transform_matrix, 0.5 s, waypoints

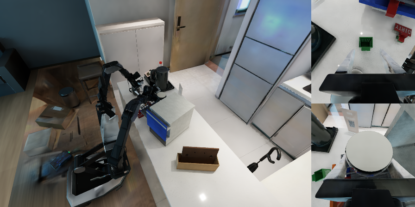R 486 30 187, 87 12 -48, 15 -99 1, 93. L 379 273 97, 42 -56 -72, -80 -60 0, 73. Camera 87 -825 1055, 27 66 -70, 93 -38 0
right matrix: 0.471 0.145 0.870 0.486 0.075 -0.989 0.124 0.030 0.879 0.007 -0.477 0.187; gripper: 0.093
left matrix: 0.430 -0.801 0.417 0.379 -0.575 -0.599 -0.557 0.273 0.696 -0.001 -0.718 0.097; gripper: 0.073

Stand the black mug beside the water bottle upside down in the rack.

right matrix: 0.471 0.145 0.870 0.482 0.074 -0.989 0.124 0.028 0.879 0.006 -0.476 0.177; gripper: 0.052
left matrix: 0.429 -0.801 0.418 0.378 -0.575 -0.599 -0.557 0.272 0.697 -0.002 -0.718 0.096; gripper: 0.072
